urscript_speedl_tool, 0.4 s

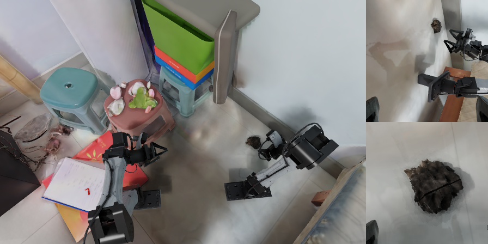R 434 1006 364, -43 77 47, 76 2 65, 98. L -117 832 267, 83 50 26, 49 -87 10, 86. Camera 1089, -2 89 46, 100 2 0

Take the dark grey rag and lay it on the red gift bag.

speedl(in_tool([-0.009, 0.040, 0.105, 0.25, -0.07, -0.34]), a=5) # right
rq_move(0) # right
speedl(in_tool([0.000, 0.000, 0.000, 0.00, 0.00, 0.00]), a=5) # left
rq_move(32) # left
